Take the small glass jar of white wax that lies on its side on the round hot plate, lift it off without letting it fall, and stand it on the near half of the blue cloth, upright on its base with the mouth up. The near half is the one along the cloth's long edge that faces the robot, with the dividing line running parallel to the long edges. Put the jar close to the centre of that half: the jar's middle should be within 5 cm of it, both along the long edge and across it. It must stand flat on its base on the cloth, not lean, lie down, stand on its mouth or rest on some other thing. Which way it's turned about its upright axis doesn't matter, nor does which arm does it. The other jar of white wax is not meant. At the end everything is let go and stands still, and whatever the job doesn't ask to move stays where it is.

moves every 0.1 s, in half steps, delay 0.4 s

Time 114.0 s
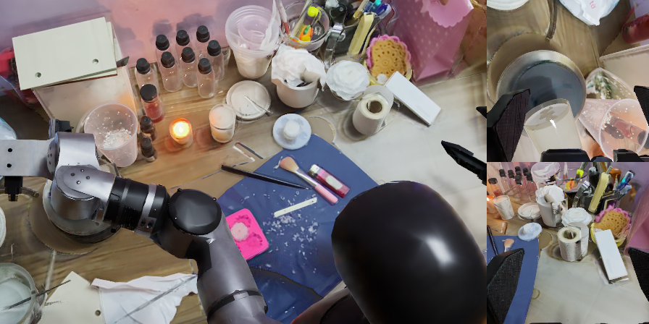C565 R586699362432530567572507570083e605705294 L434706347460586531498465594083e488673312

L514482504498492490500
L512480503499494491500
L512482503499494493500
L509480504499494493500
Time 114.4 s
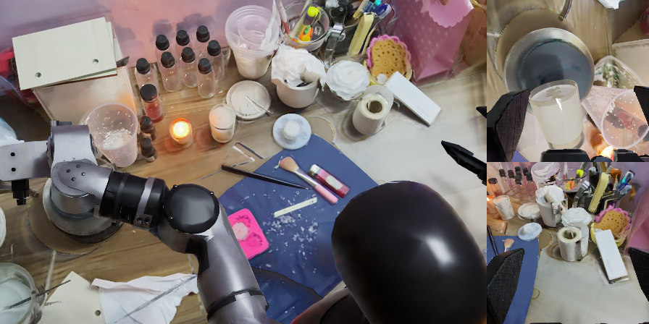C565 R586699362432530567572507570083e605705294 L438707345469592524486470594083e488669313

L508480506500496496500
L508480508500496496500
L506480507
L505478509501498498500
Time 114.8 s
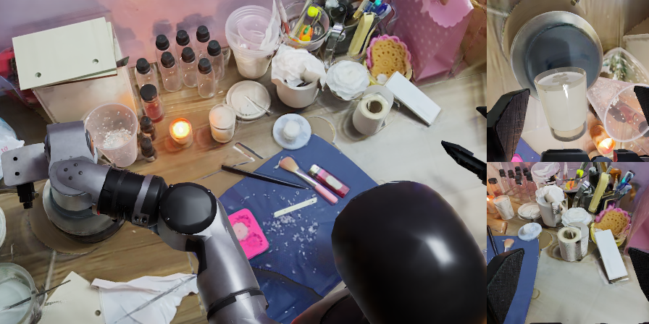C565 R586699362432530567572507570083e605705294 L441708344477595521478474594083e488667313

L506478507501498498500
L508478508502498496500
L509480508502498496500e504472500
L508480508502498496500e503470499
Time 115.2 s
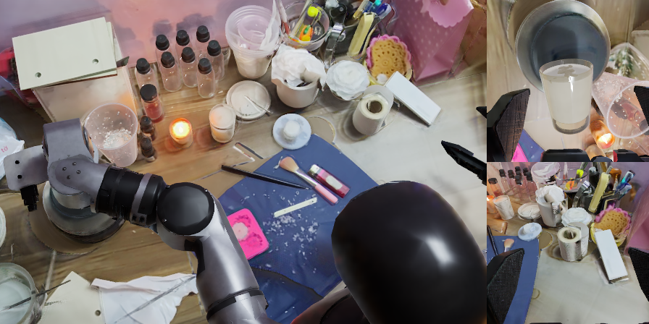C565 R586699362432530567572507570083e605705294 L442709343482597518473477593083e488666313

L507482505500496496500
L507484505500496496500
L506480507
L501478507
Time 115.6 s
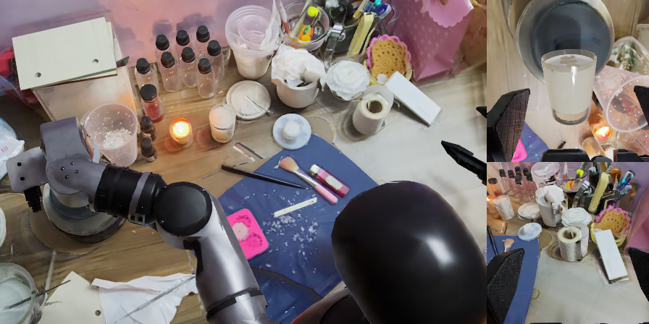C565 R586699362432530567572507570083e605705294 L445709343487598518468479592083e487665312

L497478507
L496476509502502505500
L496476509502504505500
L496476509504504506500
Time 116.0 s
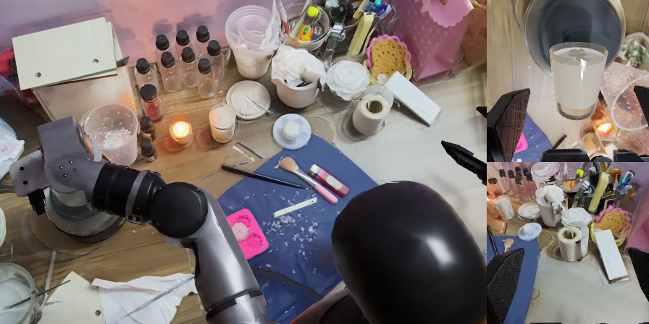C565 R586699362432530567572507570083e605705294 L446710343492598516464482592082e487663312

L495482507501502507500
L496490505
L497494503
hold
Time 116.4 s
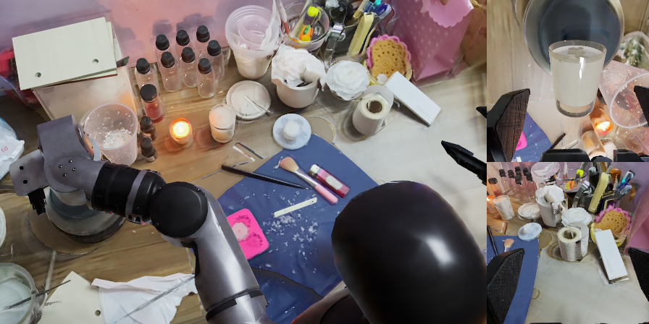C565 R586699362432530567572507570083e605705294 L446709343492598517464481591082e487663312

hold
hold
hold
hold
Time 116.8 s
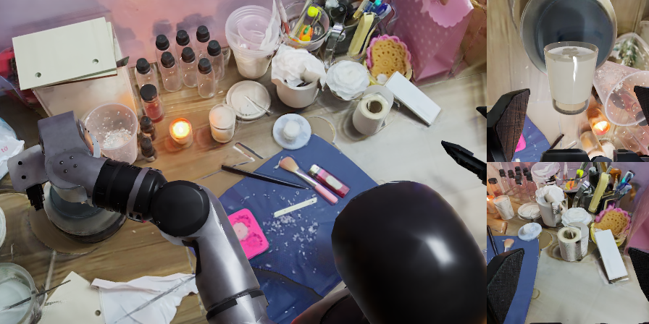C565 R586699362432530567572507570083e605705294 L446707344490598517465480592082e487662312

L500512500502502494500
L498524499505504489500
L500534500504504485500
L505538504504504486500
L508538508504504491500
L508538506503504493500
L505526504502502494500
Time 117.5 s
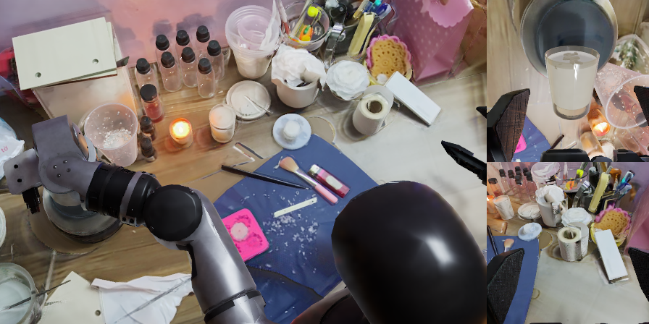C565 R586699362432530567572507570083e605705294 L445709343492598518465480592082e485663311

L505524504502500494492
L506528502502500496492
L506526502502500496495
L506520502502500496495
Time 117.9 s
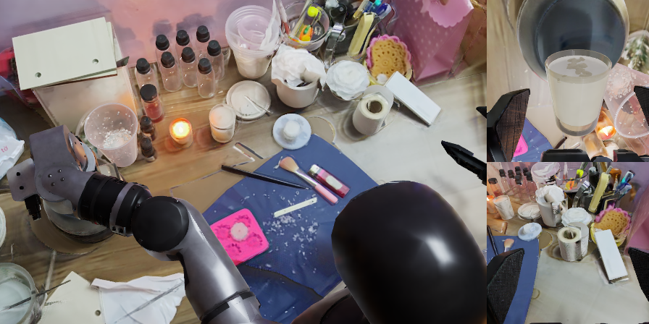C565 R586699362432530567572507570083e605705294 L445714343497598519466481592082e482666309

L504520500502498496495e500502500
L504516500502498496460
L504512495499498497460
L503504499501500498460
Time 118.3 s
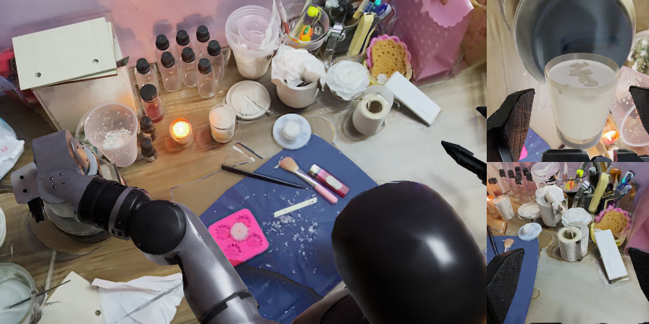C565 R586699362432530567572507570083e605705294 L445718344497598520467481592074e481668308

L502502501501500498460
L504502502501500498460
L503504499501500498460
L503494499
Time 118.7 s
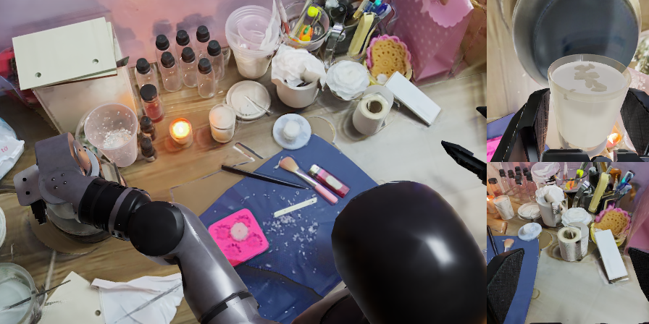C565 R586699362432530567572507570083e605705294 L445719344498598520466480592049e481668308

L502482501
L502472501497498507490
L499466502496496515490
L496470498494496519490
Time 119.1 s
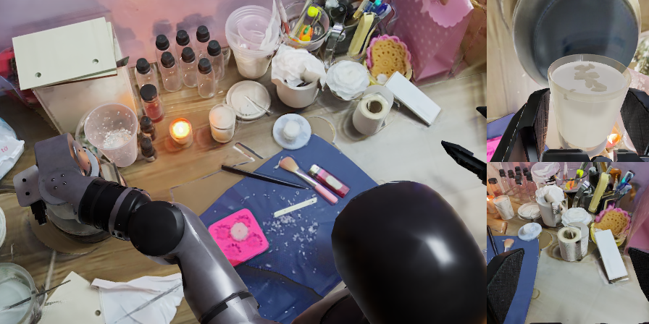C565 R586699362432530567572507570083e605705294 L445719344498598520466480592049e482668308

L489468491493494521490
L490464493492494525490
L491468496493494521490
L487480494496496514490
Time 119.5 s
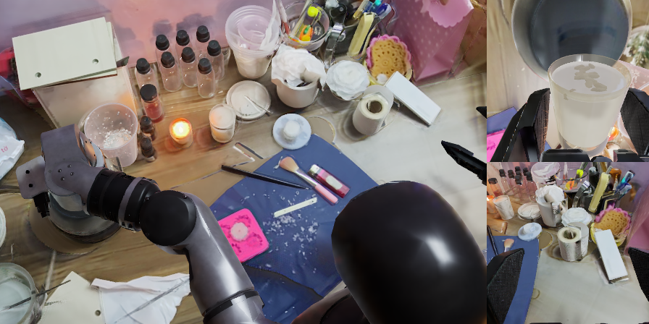C565 R586699362432530567572507570083e605705294 L447715345494598519467480592049e486665311

L487488494499496508490
L492490499
L494492498
L496492500
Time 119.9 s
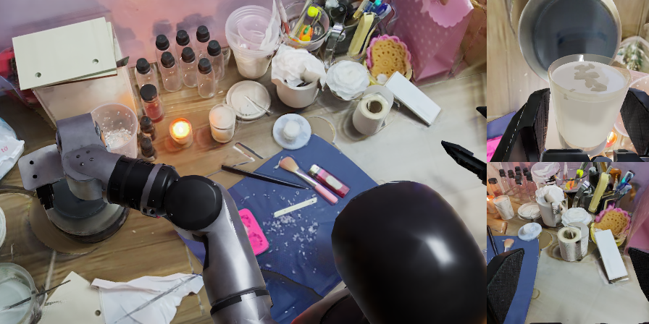C565 R586699363432530567572507570083e605705294 L446711344484598515467481592049e491664314

L496492500
L497494501
L497496501
hold
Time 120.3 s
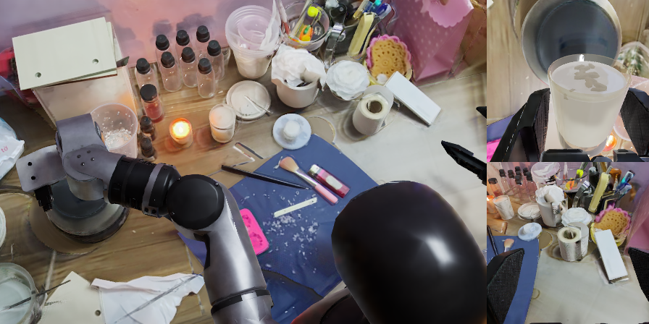C565 R586700363432530567572507570083e605705294 L446711343482597513466481592049e492663315

hold
hold
L488500503506508507490
L476498509511516515490
